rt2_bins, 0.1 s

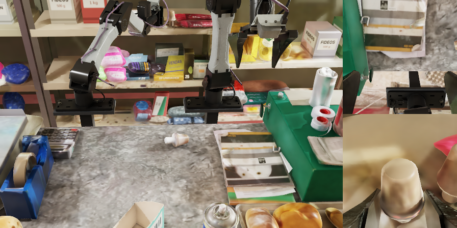R -676 51 101, -92 39 4, 39 92 -3, 43. L 270 272 316, 45 1 -89, -2 -100 -2, 87. Camera 1034 5 700, -82 6 -57, 6 100 2

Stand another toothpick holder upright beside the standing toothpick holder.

0 128 127 127 128 128 129 168 128 128 128 128 128 128 0
